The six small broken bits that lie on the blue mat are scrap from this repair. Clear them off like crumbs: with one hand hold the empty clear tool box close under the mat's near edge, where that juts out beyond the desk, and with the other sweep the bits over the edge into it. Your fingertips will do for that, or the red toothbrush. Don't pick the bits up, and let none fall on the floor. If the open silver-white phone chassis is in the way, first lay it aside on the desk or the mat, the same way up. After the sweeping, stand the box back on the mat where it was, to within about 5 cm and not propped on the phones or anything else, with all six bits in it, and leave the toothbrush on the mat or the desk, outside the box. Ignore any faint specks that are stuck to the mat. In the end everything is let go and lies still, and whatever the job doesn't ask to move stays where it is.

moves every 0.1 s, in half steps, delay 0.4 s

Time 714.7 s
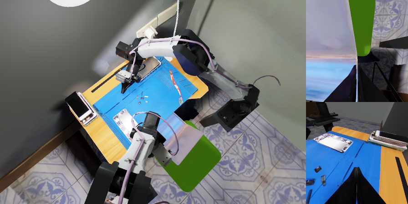C574 R465668307460539417409496542000 L508678246531594485432511427002

R518512480503502506500 L489508496497496505498
R519512479503502506500 L489508496497496505498
R523512476 L489508496497498505498
R521512475 L489508496497498505498
R524510474 L489508496497498505498
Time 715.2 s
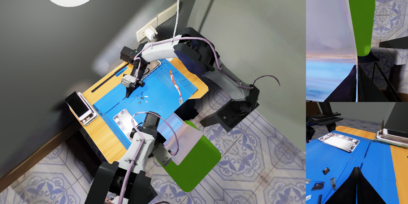C574 R470671303460538417409497542000 L508678246531594485432511427002

R526510474 L490508497497498505498
R529510473 L490508497497498505498
R528510475 L491506495
R527510476 L493504496
R525510475 L493504496
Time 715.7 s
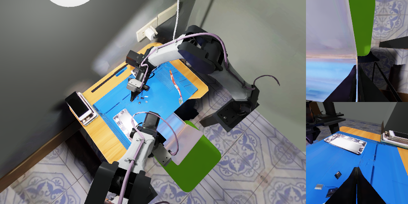C574 R476671298459537417410496543000 L508678246531594485432511427002

R528512475 L495504497
R527510476 L495504497
R527512476 L495504497
R527512476 L493504496
R527512476 L495504497
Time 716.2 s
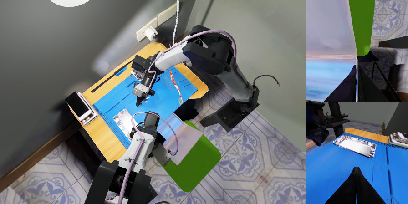C574 R483671292459537416409496542000 L507679246530594485432510427002

R523512479506502501500 L495504497
R526514478507502499500 L496504495
R525514480507504499500 L496504495
R525512480507504499500 L496504495
R522510480506504501500 L496504495
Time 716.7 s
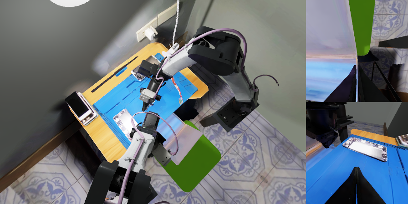C574 R490671285460536416409496542000 L507679246530594485432510427002

R522512480508504502500 L496504495
R522512480508504502500 L496504495
R522512480508504502500 L497502496
R522512480508504502500
R521512482507504504500
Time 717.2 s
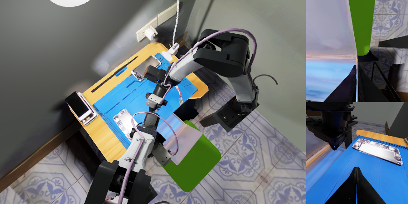C574 R498671279461536416409497541000 L507679246529594485432510427002

R522512480507504504500
R521510482507504504500
R523512479506504501500
R523512479506506501500
R522512480506506501500
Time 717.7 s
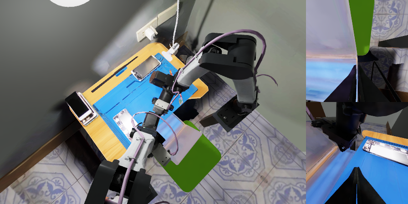C574 R504671274461537416409498541000 L507679246529595485432509427002

R524510481506506501500
R523510483506506501500
R528484507507506504500
R535460531507506504500
R536440571510514499500
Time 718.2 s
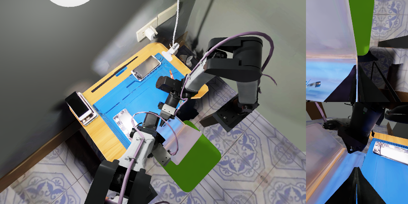C574 R511671268461536415409497541000 L507679246529595485433509427002

R544438598511522492500
R553458594507522483500
R555474577504518477500
R550482567503516474500
R541492546503510479500
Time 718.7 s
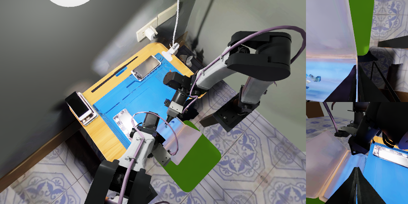C574 R516663270457537417410493543000 L507679246529595485433508427002

R538488551505512480500
R538486558505514480500
R537480569506516481500
R532484557507514483500
R532488545505510482500
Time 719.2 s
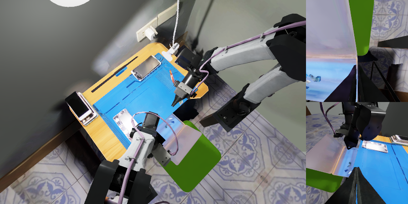C574 R523652289447542427418497558000 L507679245529595484433508427002

R532494536504508481500
R528494536504508484500
R524496534505506487500
R521498528504504489500
R517500523504504489500
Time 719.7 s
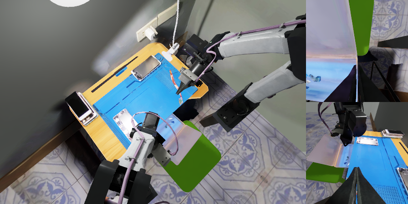C574 R527646300441547434425500566000 L507679245529595484433508427002

R515502522504504489500
R514504520503504490500
R513502521503504490500
R512502523503502490500
R512502520505502491500
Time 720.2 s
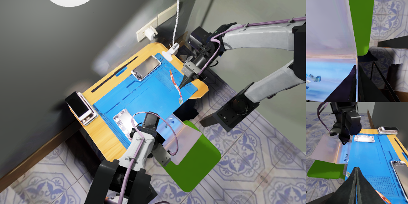C574 R530643306440550437429502570000 L507679245529595484433508427002

R510506515504500493500
R509512508502500492500
R509512505502500492500
R508512507502500492500
R508512507502500492500
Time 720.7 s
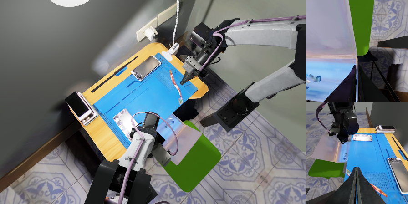C574 R530641309439551439430503572000 L507679245529595484433508427002

R508512507502500492500
R508512507502500492500
R508512507502500492500
R506510506
R504508505
R501506503
R501504503
